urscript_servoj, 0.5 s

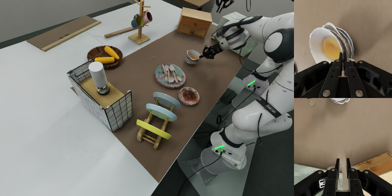R joints 23 6 -15 -84 2 88 -85, 568 -275 348, 0 0 -100, 100 7 0, 17. L joints -49 16 -7 -114 51 128 -17, 477 -43 86, 56 22 -80, -75 -29 -60, 4. Camera 263 988 723, 31 -50 -81, -74 -66 11
servoj([0.3937, 0.1112, -0.2587, -1.4591, 0.0361, 1.5415, -1.4823]) # right
rq_move(205) # right
servoj([-0.8478, 0.2867, -0.1144, -1.9890, 0.8833, 2.2423, -0.3035]) # left
rq_move(243) # left

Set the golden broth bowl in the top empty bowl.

rq_move(208) # right
servoj([-0.8451, 0.2744, -0.1162, -1.9987, 0.8816, 2.2431, -0.3011]) # left
rq_move(255) # left
